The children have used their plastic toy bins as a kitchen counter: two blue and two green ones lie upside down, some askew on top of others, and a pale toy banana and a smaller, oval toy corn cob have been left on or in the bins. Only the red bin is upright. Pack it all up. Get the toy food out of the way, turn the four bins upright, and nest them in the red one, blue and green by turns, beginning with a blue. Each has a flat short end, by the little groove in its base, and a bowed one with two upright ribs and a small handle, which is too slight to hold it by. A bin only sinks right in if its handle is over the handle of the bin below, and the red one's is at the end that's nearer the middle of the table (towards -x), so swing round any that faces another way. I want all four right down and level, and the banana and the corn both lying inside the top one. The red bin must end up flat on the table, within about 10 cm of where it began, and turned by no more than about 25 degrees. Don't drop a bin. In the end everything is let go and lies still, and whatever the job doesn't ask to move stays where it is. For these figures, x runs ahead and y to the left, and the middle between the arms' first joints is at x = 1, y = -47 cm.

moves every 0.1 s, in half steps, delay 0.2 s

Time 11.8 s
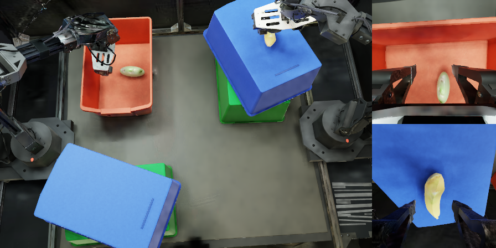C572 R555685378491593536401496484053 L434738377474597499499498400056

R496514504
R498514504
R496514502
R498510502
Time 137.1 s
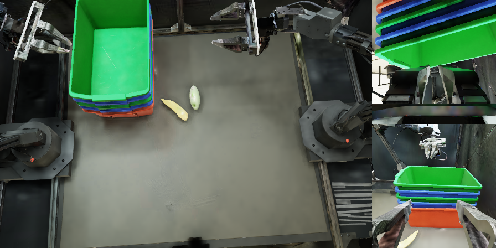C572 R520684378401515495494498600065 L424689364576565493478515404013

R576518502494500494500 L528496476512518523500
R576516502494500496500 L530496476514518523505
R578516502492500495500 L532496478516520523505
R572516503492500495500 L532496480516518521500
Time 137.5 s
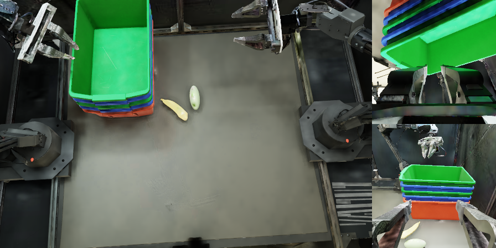C572 R533682378401516495494497600065 L429688360565576490465517408022

R568514503492500497500 L537490485523520520506
R566514503492500497500 L543486487529524520506
R544518503490500497500 L546482501531530518512
R520520502490500497500 L545478515531532516509
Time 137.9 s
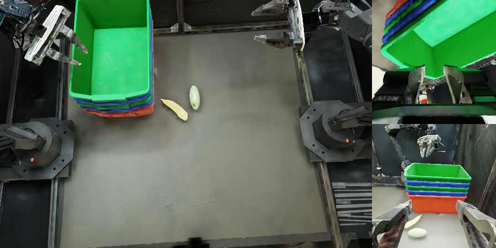C572 R548680378401516495494496600065 L435687356552585492450523416030

R502522500490500497500 L533480519527534516513
R498522502492500499500 L523484514525536518509
R498524504492500499500 L521490488520536522511
R500524506490500499500 L524496468518536525507
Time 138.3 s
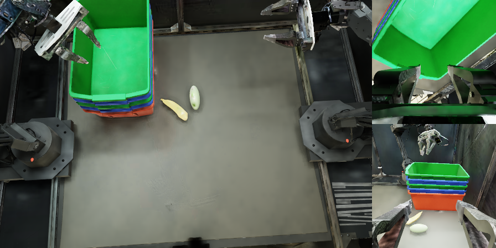C572 R551679378402517495494497600065 L441684358544590496434528430045

R498518504492500499500 L532502448520534528500
R498508504 L536506443522532528500
R500506502 L541512437526530528500
L545514437530526524500
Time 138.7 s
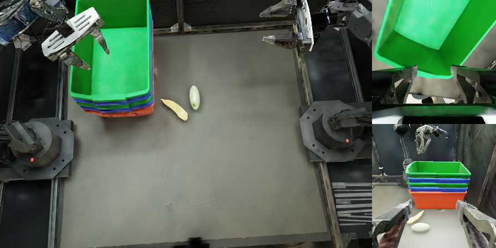C572 R550682379402517494494500600065 L445683352529596497417523449053

L531508460523518516500
L535510463525516512500
L543514463529514512500
L541512461525516508500
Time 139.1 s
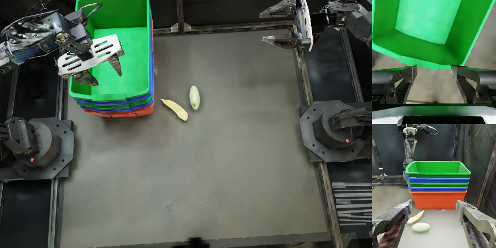C572 R550682379402517494494501600065 L452686342515599508408517465053

L549514462528516506500
L553520466532512504500
L555520462532514502500
L557526466530514502500
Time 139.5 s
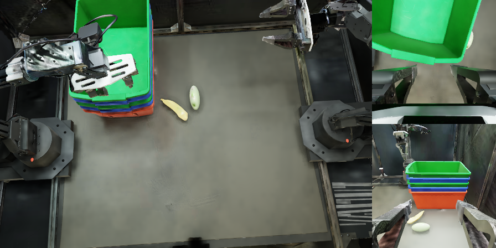C572 R550682379402517494494501600065 L460690335510597522404515475053

L560536472530512502500
L564540473532512502500
L544524481522510500500
L541530489520508500500
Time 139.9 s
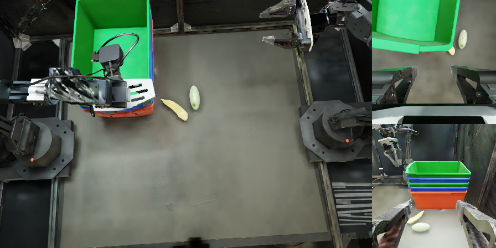C572 R550682379402517494494501600065 L470696329509592537403516484053

L546540497520506500500
L552554496524508502500
L537536495518508501500
L530540502516506503500
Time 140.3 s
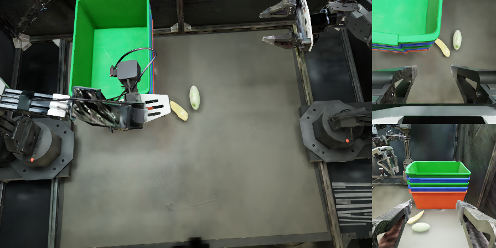C572 R550682379402517494494501600065 L478704328509588546402516488053

L531552510516504505500
L537564515518504505500
L523544512514504505500
L519544517512504505500
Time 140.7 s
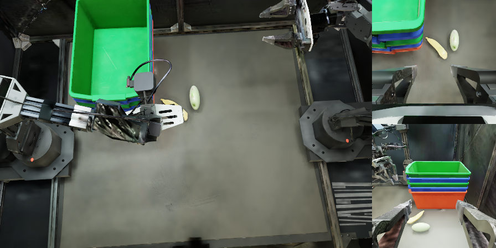C572 R550682379402517494494501600065 L483711328507586551401513491053

L518552521512504507500
L522566530513502509500
L512546525510500505500
L508544529510500505500
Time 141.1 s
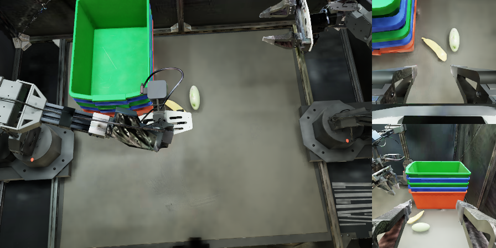C572 R550682379402517494494501600065 L487723331503583556401508493053

L508550533510502507500
L507556535509502509500
L504544528508500507500
L500534524508500505500
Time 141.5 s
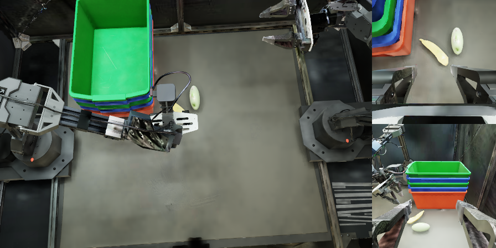C572 R550682379402517494494501600065 L490733335499581559400504493053

L500526520506502502500
L501522518506502502500
L499518518506502502500
L497510516
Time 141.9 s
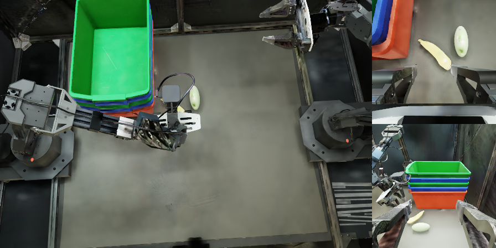C572 R550682379402517494494501600065 L490740338496580560400500492053

L497508512
L499506510504502500500
L497506512
L497504510
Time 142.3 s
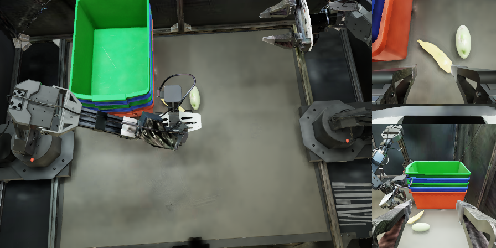C572 R550682379402517494494501600065 L490743340495579560400499492053

L497502512504502500500
L499498510
L497496508
L500492506
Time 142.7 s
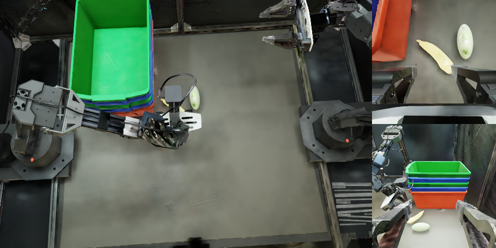C572 R550682379402517494494501600065 L490745341494579561400498492053

L498490506
L498490506
L498490506
L500490502
L500490502
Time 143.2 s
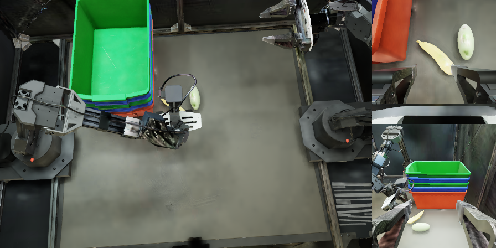C572 R550682379402517494494501600065 L490745341493579561400498492053

L500492498
L502492500
L502494498
hold
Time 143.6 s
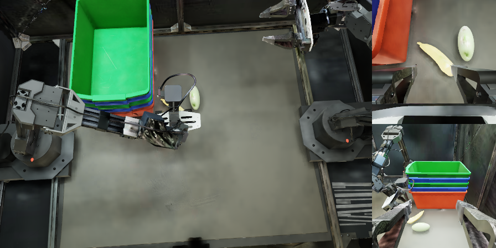C572 R550682379402517494494501600065 L490744342494578562400498493053

hold
L502498498
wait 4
L530500502504498498500
L560498503506498496500
L566496525506498496500
L559492547504500496500
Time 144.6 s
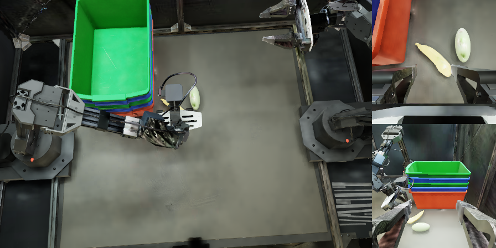C572 R550682379402517494494501600065 L494743342495577563400500492053

L549488562502500496500
L538508575498496500500
L530530578496494506500
L523540570495494508500
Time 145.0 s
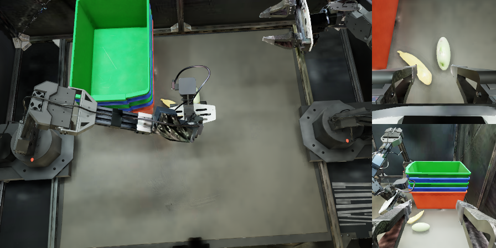C572 R550682379402517494494501600065 L503741350497577564400503492053

L516548547496496506500
L512550525
L509550513498498504500
L505544510
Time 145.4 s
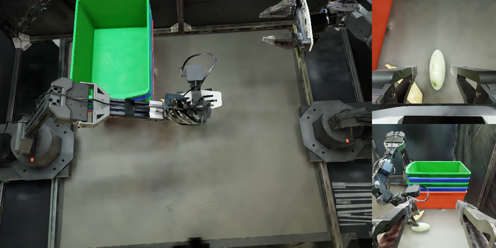C572 R550682379402517494494501600065 L505747359493578563401500489053

L505530510
L503526510
L503524508
L503524508
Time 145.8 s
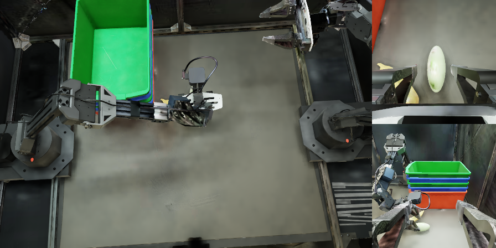C572 R550682379402517494494501600065 L506753359491578562401498489053

L502524506
L500524506
L500526506
L500524506
